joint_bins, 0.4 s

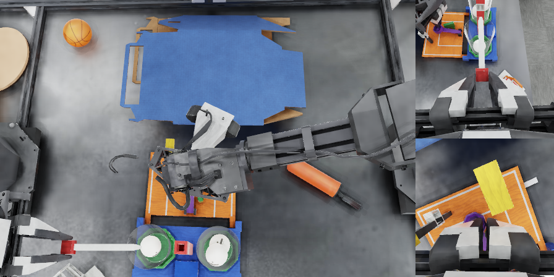R joints 6 38 -17 -10 74 125, -17 29 43, 17 -7 -98, -42 -91 -1, 3. L joints -64 -29 55 50 54 -90, -158 235 169, 0 -70 -71, -100 0 0, 20. Camera -173 -7 781, 30 2 -95, 0 -100 -2

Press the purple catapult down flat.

128 128 128 128 128 129 58 128 128 128 128 128 128 23
